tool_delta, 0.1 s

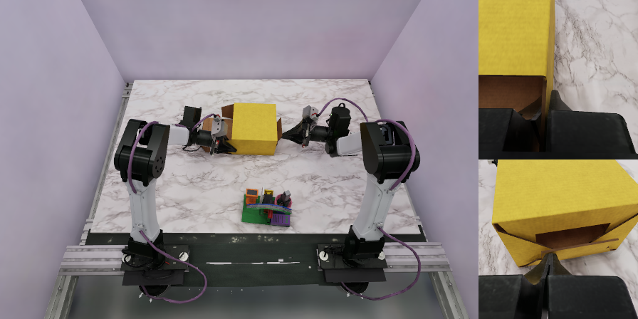R 174 773 528, -97 12 23, 23 -1 97, 0. L -15 803 489, 97 24 -4, -4 0 -100, 3. Camera 848, 0 88 48, 100 0 0

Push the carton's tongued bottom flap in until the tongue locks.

R495501509499500500500 L501502504500496500497
